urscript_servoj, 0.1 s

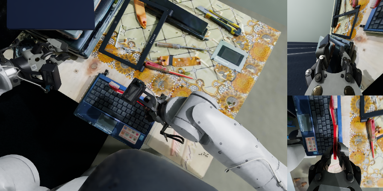R joints -3 -71 4 -101 -11 -5 62, 342 116 68, 3 53 -85, 100 -5 0, 10. L joints -23 45 27 -131 95 -20 16, 338 402 164, 87 -33 -36, -44 -21 -87, 29. Camera 179 30 843, 23 14 -96, 52 -85 0
servoj([-0.0598, -1.2347, 0.0704, -1.7676, -0.1964, -0.0894, 1.0891]) # right
rq_move(233) # right
servoj([-0.4075, 0.7898, 0.4670, -2.2910, 1.6558, -0.3562, 0.2835]) # left
rq_move(194) # left

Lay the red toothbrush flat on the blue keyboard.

servoj([-0.0872, -1.3222, 0.0399, -1.7243, -0.2295, -0.0471, 1.0676]) # right
rq_move(255) # right
servoj([-0.4477, 0.5207, 0.4606, -2.2263, 1.3815, -0.5367, 0.1486]) # left
rq_move(193) # left
